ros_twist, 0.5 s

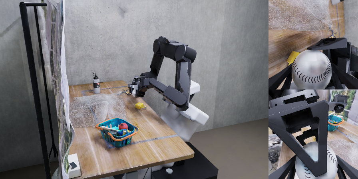R 318 19 148, 35 93 -12, 94 -35 0, 71. L 320 26 151, 12 -74 -66, -24 -66 71, 71. Camera 947 1686 824, -32 -88 -34, -94 34 0

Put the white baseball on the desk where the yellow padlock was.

right_twist: {linear: {x: 0.000, y: -0.002, z: 0.000}, angular: {x: 0.00, y: 0.00, z: 0.00}}
right_gripper: {position: 0.030}
left_twist: {linear: {x: 0.000, y: 0.000, z: 0.000}, angular: {x: 0.00, y: 0.00, z: 0.00}}
left_gripper: {position: 0.090}
